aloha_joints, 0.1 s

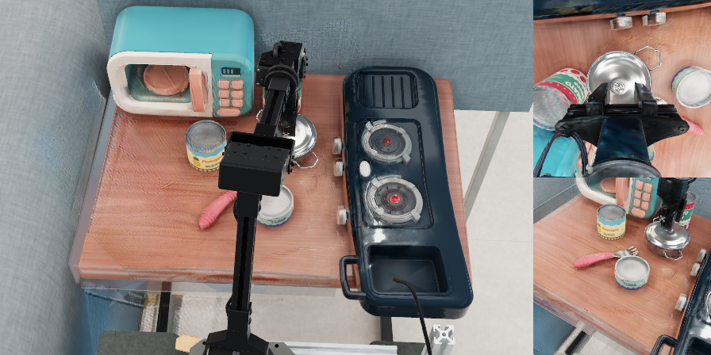R joints -4 31 -15 0 72 -94, 417 -29 77, 1 -1 -100, -100 0 -1, 30. Camera -374 -77 1102, 55 6 -83, 11 -99 0
[-0.069, 0.541, -0.260, 0.006, 1.253, -1.645, 0.59]

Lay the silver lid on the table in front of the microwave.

[-0.059, 0.559, -0.244, 0.005, 1.221, -1.635, 0.58]
